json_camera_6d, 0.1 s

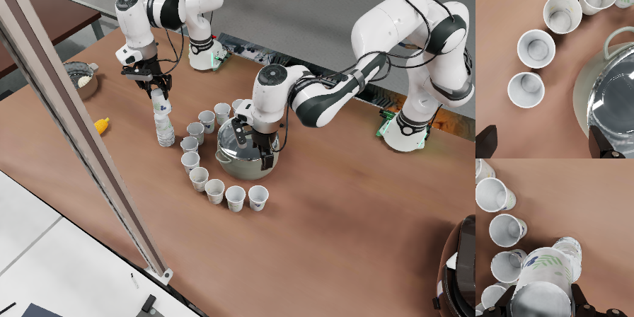R -298 -235 1216, 8 63 77, -98 -10 18, 56. L 73 -1 1062, -4 57 82, -27 -80 54, 89. Camera 1090, -1 -61 -80
{"right": {"position": [-0.298, -0.235, 1.216], "rotation": [-0.193, 0.767, -0.612, -0.978, -0.102, 0.180], "gripper": 0.056}, "left": {"position": [0.073, -0.001, 1.062], "rotation": [-0.963, 0.200, -0.180, -0.267, -0.800, 0.538], "gripper": 0.089}}

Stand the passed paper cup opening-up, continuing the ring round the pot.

{"right": {"position": [-0.254, -0.242, 1.177], "rotation": [-0.218, 0.703, -0.677, -0.933, 0.054, 0.357], "gripper": 0.016}, "left": {"position": [0.078, -0.033, 1.050], "rotation": [-0.926, 0.192, -0.325, -0.304, -0.891, 0.338], "gripper": 0.089}}
